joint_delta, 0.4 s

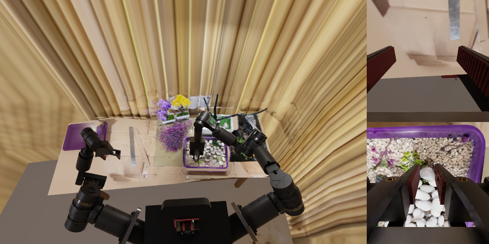R joints -36 79 61 -76 54 111 -116, 387 -89 67, -16 2 -99, 10 100 0, 22. L joints 50 72 -96 -113 -48 142 -49, 377 457 173, 1 -3 -100, -1 -100 3, 86. Camera -118 3 1385, 52 -1 -85, -5 -100 -2

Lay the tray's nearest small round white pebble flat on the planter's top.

R568453529539475518503478
